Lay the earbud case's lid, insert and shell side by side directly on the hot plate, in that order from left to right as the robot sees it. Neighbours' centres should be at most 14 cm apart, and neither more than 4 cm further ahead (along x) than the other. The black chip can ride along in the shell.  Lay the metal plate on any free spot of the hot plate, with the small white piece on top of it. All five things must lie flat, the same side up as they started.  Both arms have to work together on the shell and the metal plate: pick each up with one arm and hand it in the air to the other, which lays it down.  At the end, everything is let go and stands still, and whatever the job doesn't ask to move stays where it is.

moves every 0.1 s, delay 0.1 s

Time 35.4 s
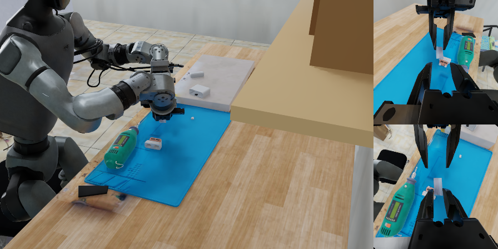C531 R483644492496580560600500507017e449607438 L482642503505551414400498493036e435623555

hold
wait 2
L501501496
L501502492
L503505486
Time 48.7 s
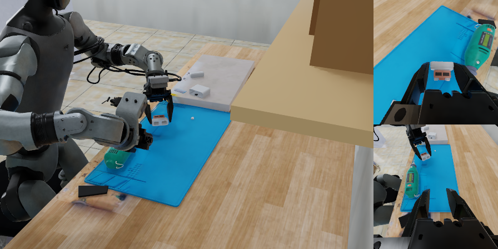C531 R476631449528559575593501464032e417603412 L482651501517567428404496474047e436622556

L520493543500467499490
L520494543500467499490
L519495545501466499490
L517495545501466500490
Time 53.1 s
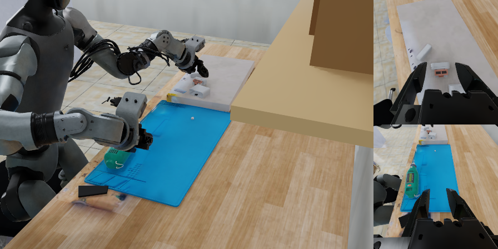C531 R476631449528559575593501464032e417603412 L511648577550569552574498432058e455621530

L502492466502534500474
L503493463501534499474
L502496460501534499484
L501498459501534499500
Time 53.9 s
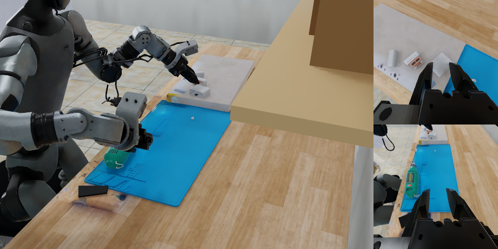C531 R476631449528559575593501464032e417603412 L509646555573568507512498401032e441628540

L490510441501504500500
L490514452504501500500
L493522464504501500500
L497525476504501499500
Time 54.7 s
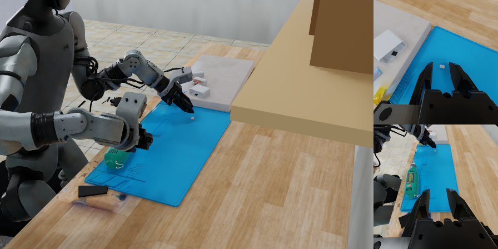C531 R476631449528559575593501464032e417603412 L505657529573569502506497400032e433635524

L499501497
L499501497
L499501497
L499501497
L499501497
L499501497
L499501496
L499501496
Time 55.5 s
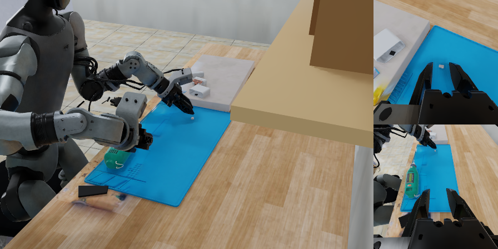C531 R476631449528559575593501464032e417603412 L505658529573568502506497400032e433635524

L500500497
L499501498
L499501498
L500500498
L500500498
L500500498
L500500498
L500500498
L500500498
L500500498
L500500498
L500500498
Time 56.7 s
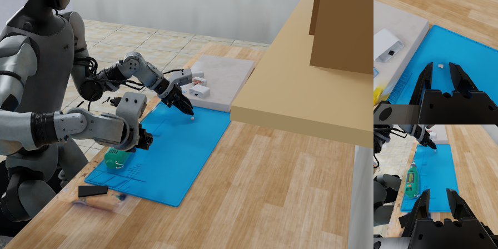C531 R476631449528559575593501464032e417603412 L505658528573568502505498400032e433635524

hold
hold
hold
hold
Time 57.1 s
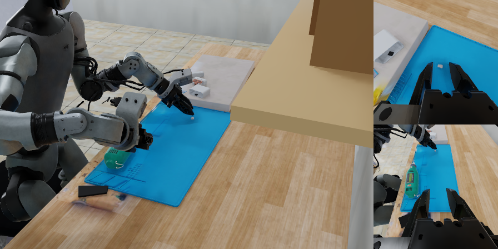C531 R476631449528559575593501464032e417603412 L505658528573568502504498400032e433635524

L500505499500501500500
L500511499500503500500
L501514499500504499500
L501514498500504499500
L501510497499503499500
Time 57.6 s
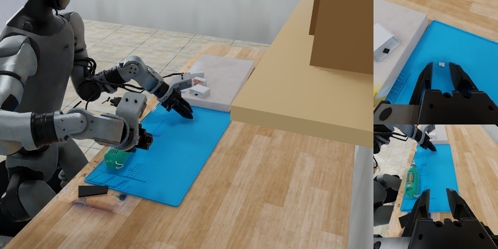C531 R476631449528559575593501464032e417603412 L505662528573569501502499400032e431636525

L501507498
L500503499
L499503499
L498503499499500501473
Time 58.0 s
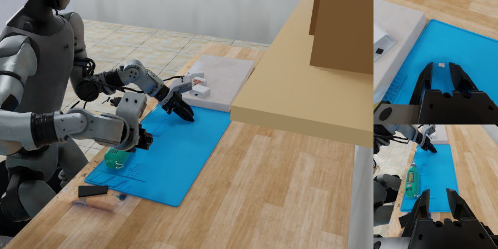C531 R476631449528559575593501464032e417603412 L505663528574567500501499400032e430636525

L498503499499500501473
L498503499499500502486
L498503498499500502495
L497503498499500502495
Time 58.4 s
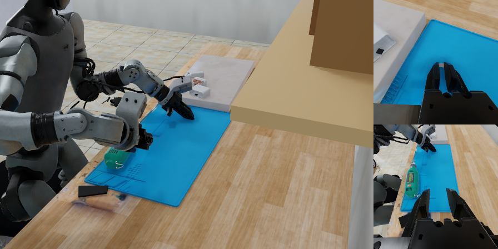C531 R476631449528559575593501464032e417603412 L505663528574567500501499400010e430636525

L497503499499500501495
L497493500
L497483501
L490477519499505501490
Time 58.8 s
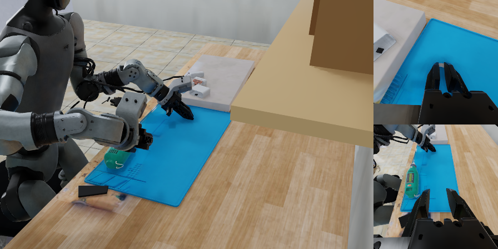C531 R476631449528559575593501464032e417603412 L505663528574568500501499400010e430636527

L484476537499508500490
L477480549499510501490
L476482547497511500490
L477482550497511499490
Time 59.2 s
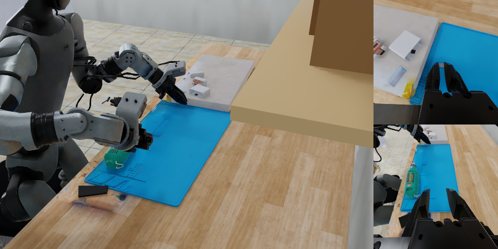C531 R476631449528559575593501464032e417603412 L499656541572569494490501400010e428634539

L478480551497511498490
L483483545497510498490
L486487540497508498490
L492494527498505497490
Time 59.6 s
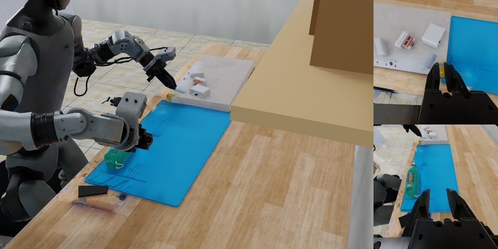C531 R476631449528559575593501464032e417603412 L491652557570570484478499402010e420628554

L496500517499502497490
L500500509
L500498507
L499496507
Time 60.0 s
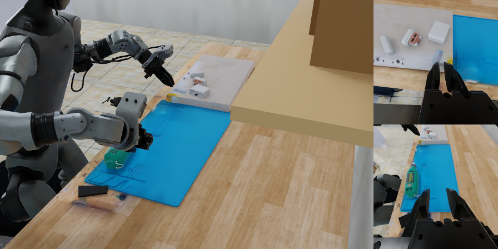C531 R476631449528559575593501464032e417603412 L489652562570568478472497404010e417625557

L499496506
L499496506
L500496507
L500496506
L500496506
L500496507
L500496506
L500496507
L500496507
L500496507
L500496506
L500496506
L500496505
L499497505
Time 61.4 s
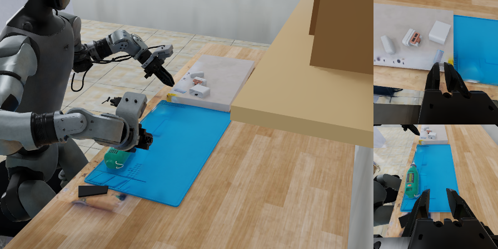C531 R476631449528559575593501464032e417603412 L489652563570568478473497404010e417625557

L499497505
L500497505
L500497504
L500497504
L500497504
L500497504
L500497504
L500497504
L499498502
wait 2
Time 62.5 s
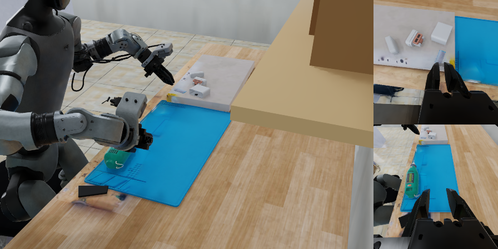C531 R476631449528559575593501464032e417603412 L489651563571567479473498404010e417625557

hold
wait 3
L504502499
L509503497
L515506495
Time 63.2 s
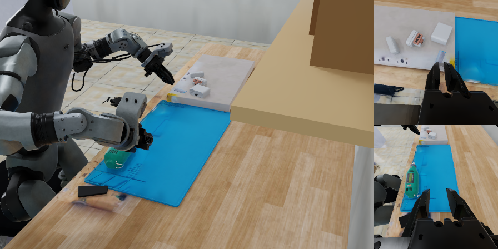C531 R476631449528559575593501464032e417603412 L490651563571567479473497404010e417625557

L518508495
L515511497
L511513498
L505512499
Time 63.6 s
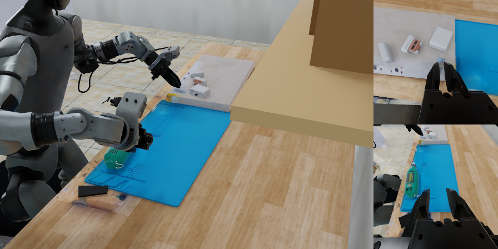C531 R476631449528559575593501464032e417603412 L495654561571567478473497404010e422626556

L503510499
L501505499
L501503499
hold
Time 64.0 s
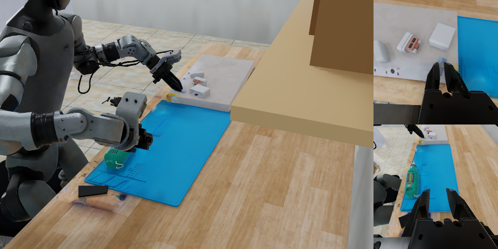C531 R476631449528559575593501464032e417603412 L496656561571567478474497404010e422626556

hold
hold
hold
hold
hold
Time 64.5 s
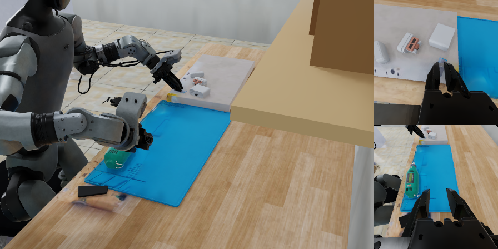C531 R476631449528559575593501464032e417603412 L496656561571567479473498404010e422626556

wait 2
L500501500499500501515
L500501500499500501515
L499501500500500501511
L499500502
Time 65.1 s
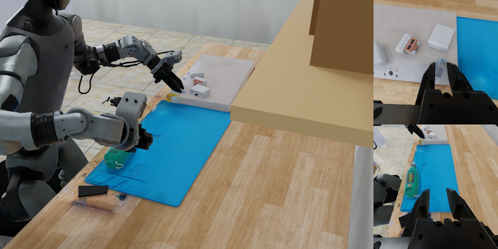C531 R476631449528559575593501464032e417603412 L496656561571567478473497404023e423626556

hold
hold
hold
L499490501
L499481501
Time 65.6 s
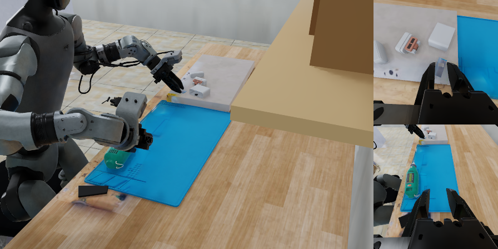C531 R476631449528559575593501464032e417603412 L496657561570568478473497404023e423626556

L498464501499500495500
L496451501497500491500
L495453501497500490540
L495460501497500491540
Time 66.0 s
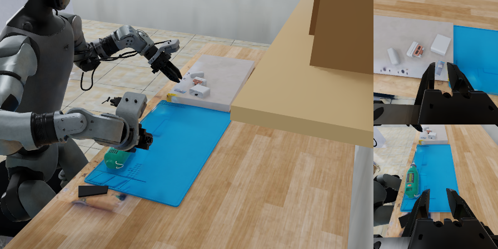C531 R476631449528559575593501464032e417603412 L495646562573565478474498404030e422624558

L498477501498500494540
L499488501499500497524
L500495501500500499511
L501496500
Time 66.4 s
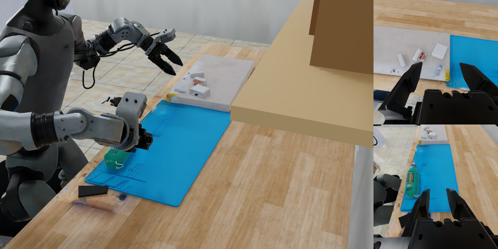C531 R476631449528559575593501464032e417603412 L494639562576561477474497404077e421623559

L501496500
L501496500
L501496500
L501496500
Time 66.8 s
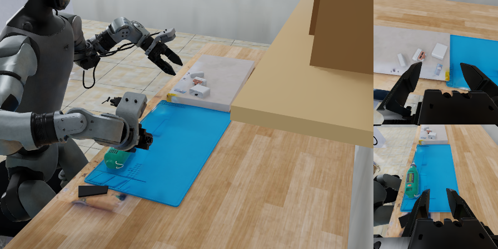C531 R476631449528559575593501464032e417603412 L494639562576561478474497404078e422623559

L501496500
L501496500
L501498500
hold
hold
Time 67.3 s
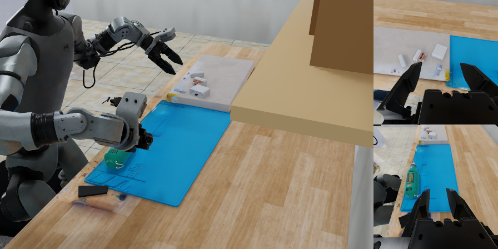C531 R476631449528559575593501464032e417603412 L494638562576561477474497404078e422623559

hold
hold
hold
hold
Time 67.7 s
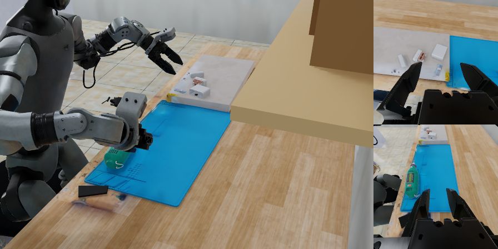C531 R476631449528559575593501464032e417603412 L494638562576560477474497404078e422623559

hold
hold
hold
hold
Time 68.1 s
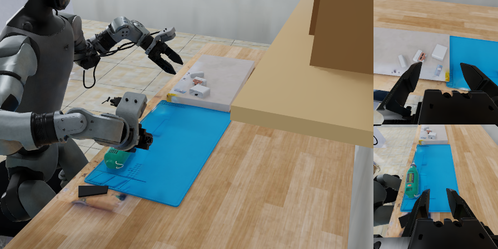C531 R476631449528559575593501464032e417603412 L494638562577560477474497404078e422623559

hold
hold
hold
hold
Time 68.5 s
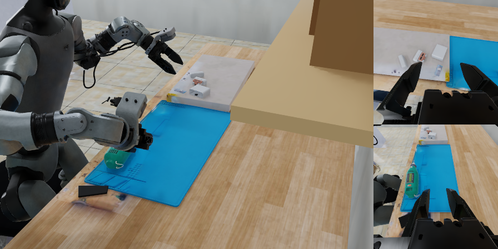C531 R476631449528559575593501464032e417603412 L494638562577560477474497404078e422623559

done
